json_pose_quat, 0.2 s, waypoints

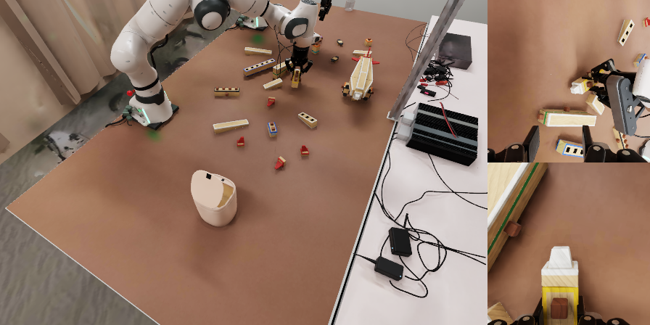R 477 15 44, -2 1 -100, 95 31 -2, 32. L 478 273 238, -1 -68 -73, 0 -73 68, 45. Camera 861 -1146 848, -33 52 -78, 87 50 -3
{"right": {"position": [0.477, 0.015, 0.044], "rotation": [0.011, -0.587, -0.810, 0.004], "gripper": 0.032}, "left": {"position": [0.478, 0.273, 0.238], "rotation": [0.368, 0.930, -0.003, -0.004], "gripper": 0.045}}

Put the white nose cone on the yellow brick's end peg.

{"right": {"position": [0.481, 0.015, 0.039], "rotation": [-0.004, -0.591, -0.807, 0.007], "gripper": 0.000}, "left": {"position": [0.478, 0.274, 0.238], "rotation": [0.366, 0.930, 0.000, -0.006]}}
